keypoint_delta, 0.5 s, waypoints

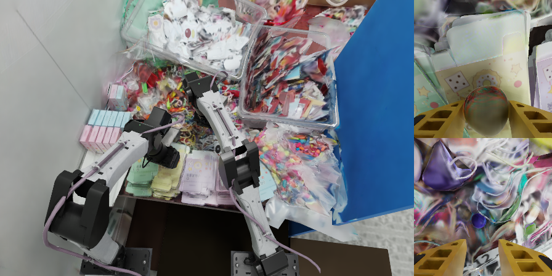R 40 835 416, 25 97 3, 89 -21 -41, 29. L -120 835 286, 18 98 4, 93 -16 -35, 38. Camera 914, 2 91 40, 100 -2 0

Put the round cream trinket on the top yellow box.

R496501502497501506504499501 L505501500496500496506500496
